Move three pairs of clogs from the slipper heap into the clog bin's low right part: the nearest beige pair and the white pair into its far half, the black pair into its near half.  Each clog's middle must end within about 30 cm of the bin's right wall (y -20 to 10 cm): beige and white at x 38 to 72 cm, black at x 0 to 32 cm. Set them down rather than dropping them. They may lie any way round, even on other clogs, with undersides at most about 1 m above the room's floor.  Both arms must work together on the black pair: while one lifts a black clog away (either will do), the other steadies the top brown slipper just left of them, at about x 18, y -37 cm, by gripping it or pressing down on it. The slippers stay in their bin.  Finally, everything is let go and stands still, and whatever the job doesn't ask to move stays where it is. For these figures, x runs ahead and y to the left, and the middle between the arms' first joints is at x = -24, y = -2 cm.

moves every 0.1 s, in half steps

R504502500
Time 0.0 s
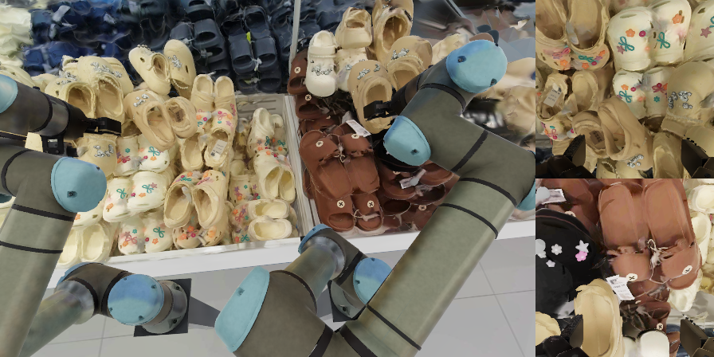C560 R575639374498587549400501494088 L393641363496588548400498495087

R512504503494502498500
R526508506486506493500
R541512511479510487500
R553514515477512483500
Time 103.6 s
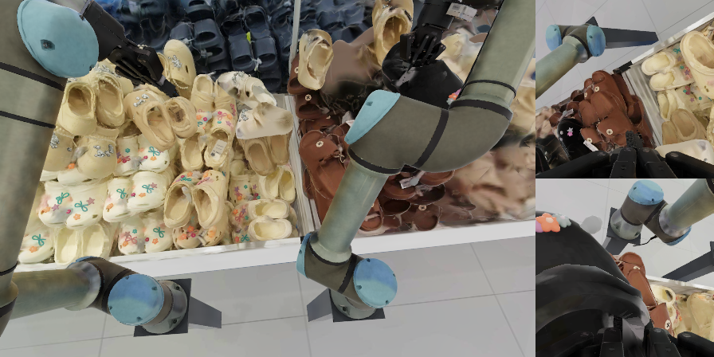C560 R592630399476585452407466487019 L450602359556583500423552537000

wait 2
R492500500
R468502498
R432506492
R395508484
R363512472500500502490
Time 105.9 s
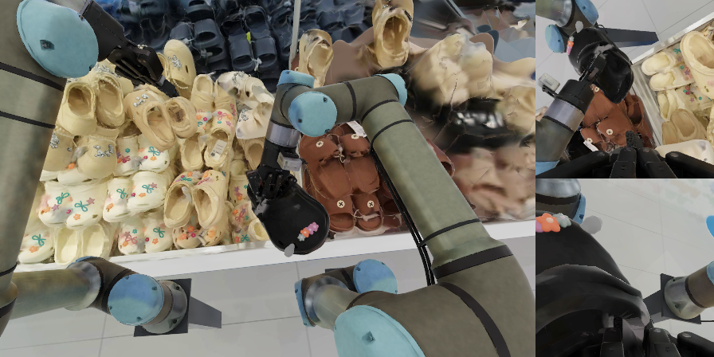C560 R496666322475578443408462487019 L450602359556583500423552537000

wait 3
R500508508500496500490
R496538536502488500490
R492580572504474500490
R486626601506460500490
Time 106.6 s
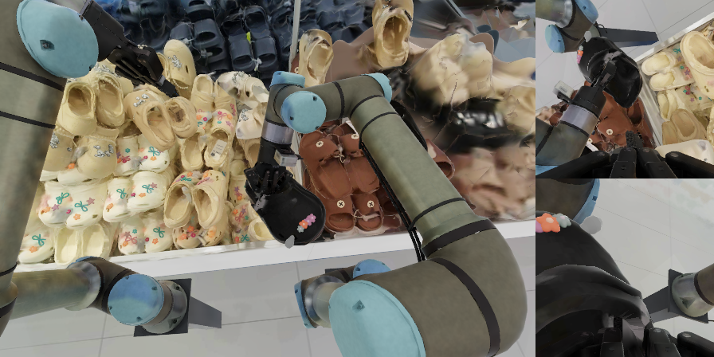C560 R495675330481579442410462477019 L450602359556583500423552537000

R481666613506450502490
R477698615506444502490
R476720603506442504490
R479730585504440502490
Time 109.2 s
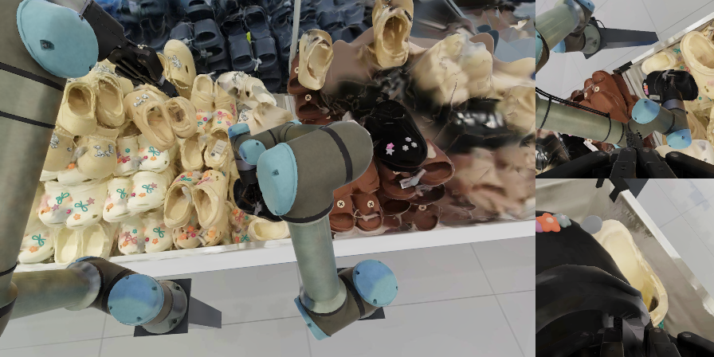C560 R488750358517582445447461425019 L450602359556583500423552537000

R500504500
R500504500
R500504500
R502504500
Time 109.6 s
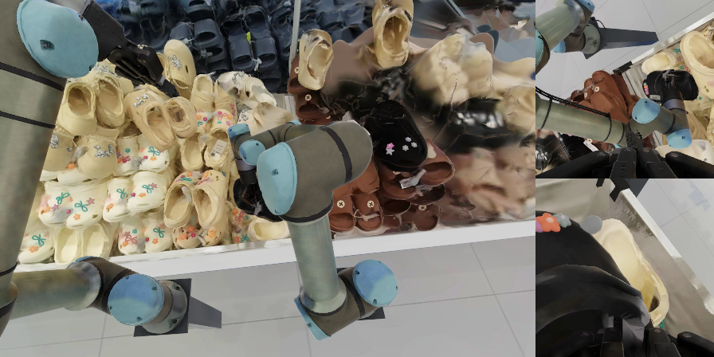C560 R488751358517582445447461425019 L450602359556583500423552537000

R502506500
R502506498
R500506498
R500504498
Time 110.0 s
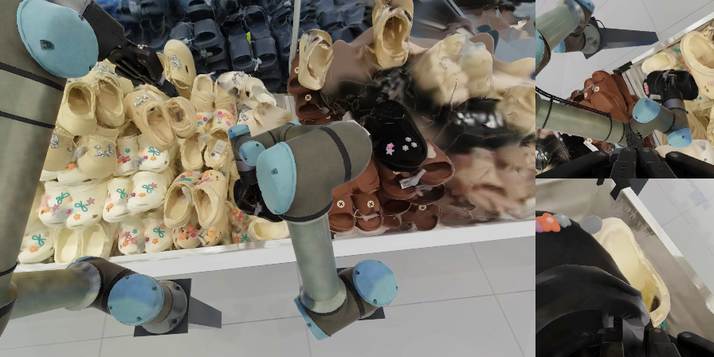C560 R488752358517582445447461425019 L450602359556583500423552537000

R500504500
R500504500
R502506500
R500506500
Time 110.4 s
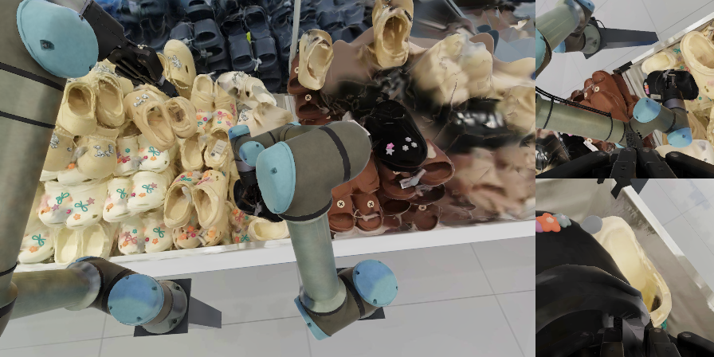C560 R488752358517582445447461425019 L450602359556583500423552537000

R502506500
R502504500
R502504500
R502504498
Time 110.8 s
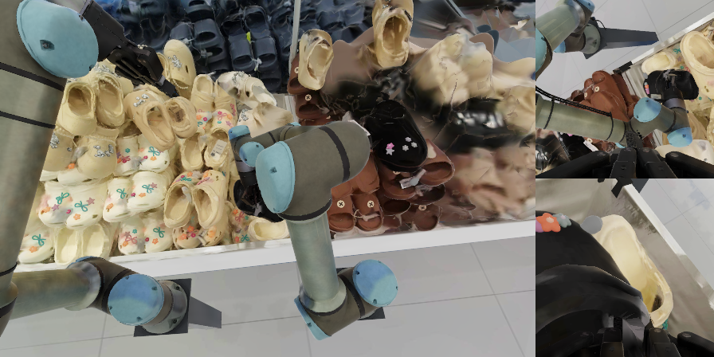C560 R488753358517582445447461425019 L450602359556583500423552537000

R502506498
R500506500
R500506500
R500504500
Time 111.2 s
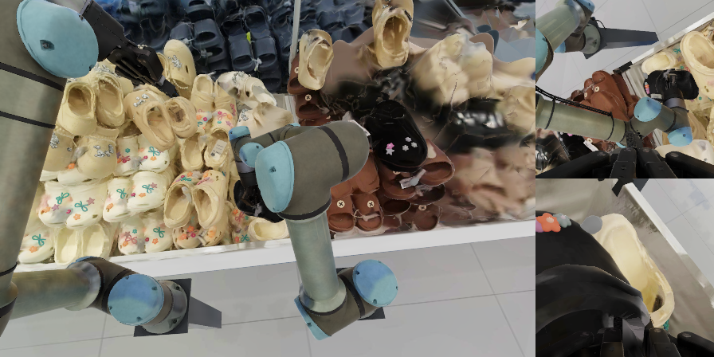C560 R488754358517582445447461425019 L450602359556583500423552537000

R500500500
hold
R500498500
hold
R500498500500500500524
R500498500500500500524
R500498500500500500524
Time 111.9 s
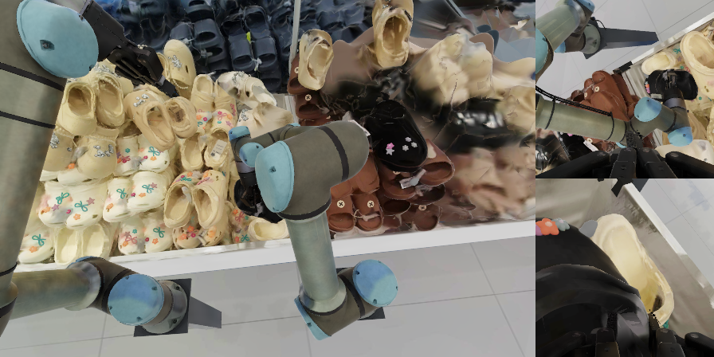C560 R488754358517582445447461425035 L450602359556583500423552537000

R500498500500500500514
hold
hold
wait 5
R495476516
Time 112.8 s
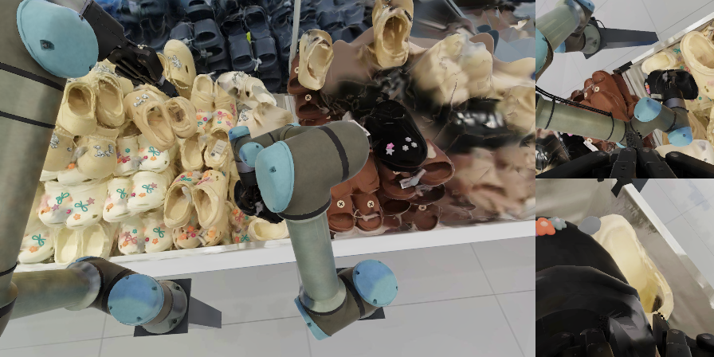C560 R488754358517582445447461425043 L450602359556583500423552537000

R490452529
R494424534500504500520
R500414526500506498520
R509394517500510498518
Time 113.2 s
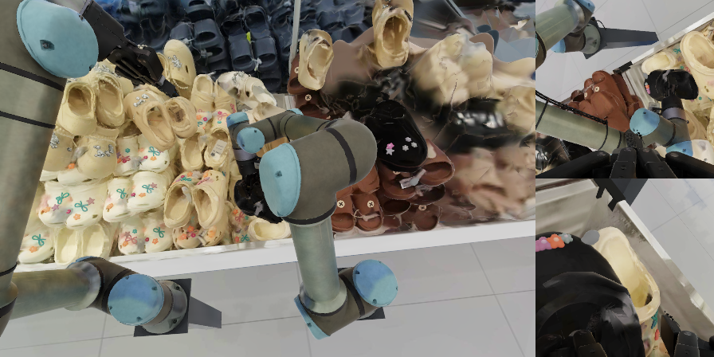C560 R487742363517581444445461426057 L450602359556583500423552537000

R511384509500512498505
R516378505500514498500
R514380505500514496500
R516382507500514496500
